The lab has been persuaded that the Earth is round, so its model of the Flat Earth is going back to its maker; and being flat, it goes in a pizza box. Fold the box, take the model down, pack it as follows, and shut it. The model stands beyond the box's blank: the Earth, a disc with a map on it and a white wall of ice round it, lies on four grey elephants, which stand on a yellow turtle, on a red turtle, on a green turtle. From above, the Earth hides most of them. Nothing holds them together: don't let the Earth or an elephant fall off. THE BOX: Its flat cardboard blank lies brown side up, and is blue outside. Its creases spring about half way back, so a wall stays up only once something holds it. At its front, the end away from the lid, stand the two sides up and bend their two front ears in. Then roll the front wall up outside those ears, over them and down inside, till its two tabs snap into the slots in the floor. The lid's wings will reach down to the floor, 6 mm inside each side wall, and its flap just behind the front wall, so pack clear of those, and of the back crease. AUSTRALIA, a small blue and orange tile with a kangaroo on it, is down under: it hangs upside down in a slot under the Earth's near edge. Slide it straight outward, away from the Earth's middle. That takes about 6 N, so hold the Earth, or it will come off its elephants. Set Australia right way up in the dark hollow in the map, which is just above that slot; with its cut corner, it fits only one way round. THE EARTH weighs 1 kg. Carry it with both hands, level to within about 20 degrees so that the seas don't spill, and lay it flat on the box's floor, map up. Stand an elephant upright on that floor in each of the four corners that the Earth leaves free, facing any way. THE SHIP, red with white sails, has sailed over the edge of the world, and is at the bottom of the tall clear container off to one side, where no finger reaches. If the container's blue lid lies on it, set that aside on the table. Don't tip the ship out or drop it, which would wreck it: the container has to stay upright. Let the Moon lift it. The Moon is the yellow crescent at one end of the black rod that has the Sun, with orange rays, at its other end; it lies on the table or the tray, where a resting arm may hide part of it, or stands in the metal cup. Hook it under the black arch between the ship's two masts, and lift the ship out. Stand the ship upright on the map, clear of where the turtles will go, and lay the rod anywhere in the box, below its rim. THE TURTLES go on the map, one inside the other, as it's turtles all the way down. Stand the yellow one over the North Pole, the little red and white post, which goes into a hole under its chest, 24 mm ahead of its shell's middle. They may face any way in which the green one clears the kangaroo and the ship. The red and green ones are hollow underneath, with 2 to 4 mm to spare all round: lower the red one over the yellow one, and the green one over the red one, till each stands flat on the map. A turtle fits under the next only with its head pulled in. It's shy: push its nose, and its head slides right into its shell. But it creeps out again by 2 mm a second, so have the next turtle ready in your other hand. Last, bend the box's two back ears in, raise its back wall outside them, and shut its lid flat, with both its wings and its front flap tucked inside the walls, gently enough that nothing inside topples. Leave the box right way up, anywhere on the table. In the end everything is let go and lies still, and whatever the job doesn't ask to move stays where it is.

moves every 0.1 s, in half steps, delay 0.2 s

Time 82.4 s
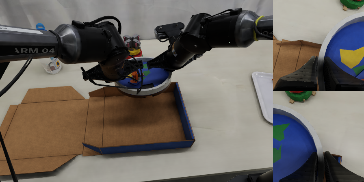C550 R527605355488587547596499527009 L484604343490589545596498527009

R502526454492490499492 L501520440493488505492
R502528450490488497492 L502522434493488505492
R503530444490488497492 L502522428493486505491
R504528452492490497492 L502520438493488505492
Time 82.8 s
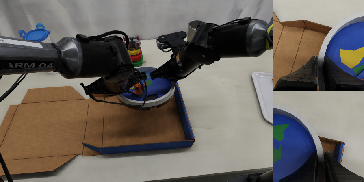C550 R528607349486588544595499532009 L485606334488590542595498531009

R504540452490492499492 L502530438493490505492
R504546454490492499492 L501536442493490505492
R504542460492492499492 L500532450493490505492
R502546472494496497492 L499538466495494506491
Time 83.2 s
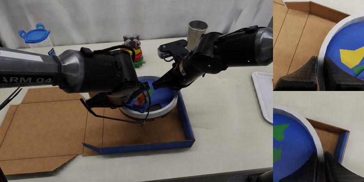C550 R528610341484590541593500537009 L487609325486591539593498537009

R504548482494498497492 L496542480497496506491
R503552488 L495546486499498506491
R503546490 L495540490499498508491
R505542492 L495536493499500508491
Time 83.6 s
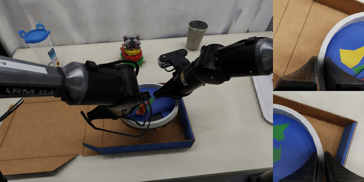C550 R529614338482590540592501540009 L487613320486592537592498540009

R505540494494502497492 L494532495499500508491
R505540494494502497492 L494532497499500508491
R505540494494502497492 L494532497499500508491
R505538494494502497492 L494532497501500508491
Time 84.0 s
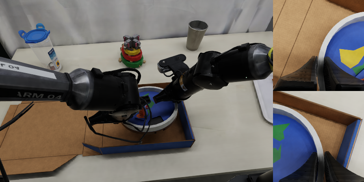C550 R528618337482590539591501541009 L487617319486592537591498541009

R505538494494504497492 L494532497501500508491
R505534494494504497492 L494528497501502508491
R507528493494504497492 L494522497501502508491
R507524493494504497492 L494518497499502508491
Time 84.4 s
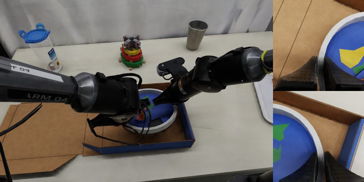C550 R528621337482590540591500542009 L487620319485592537591498541009

R507522493494504497492 L494516497499502508491
R507520493494504497492 L494514497499502508491
R507520493494504497492 L494514497499502508491
R507518493494504497492 L494512497499502508491
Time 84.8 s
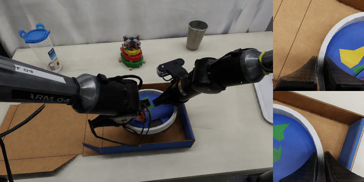C550 R528622338482590540591500542009 L487621319485592537591498541009

R507512493494504497492 L494508497501502508491
R505508494496504498492 L494504499501502506491
R504504496 L492502499
L492500501
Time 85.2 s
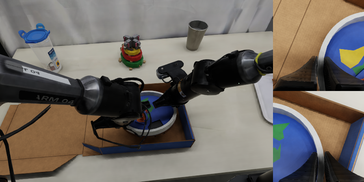C550 R528624337482590539591500542009 L488622319484592536591499541009

L494500499
L494500499
L496500498
hold
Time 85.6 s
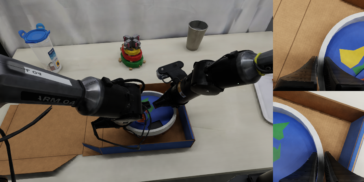C550 R529624337482591538591500542009 L488622319484591537592500540009

hold
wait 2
R500508500 L496510498
R500516498 L496520498
R500522498 L498526498
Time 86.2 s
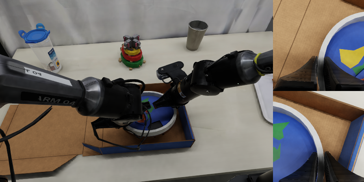C550 R529624337483591538591500541009 L488622319484591537592500540009

R500526498 L500532496
R500526498 L500534496
R500526498 L498534496
R498524500 L498532496
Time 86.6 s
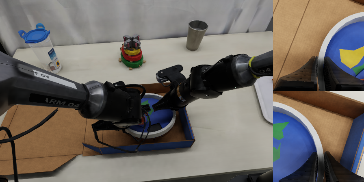C550 R529628336483591538591500540009 L487626319484591538592500539009

R498524500 L498532496
R498514500 L498524498
R498514500 L498522498
R500518498 L496526496
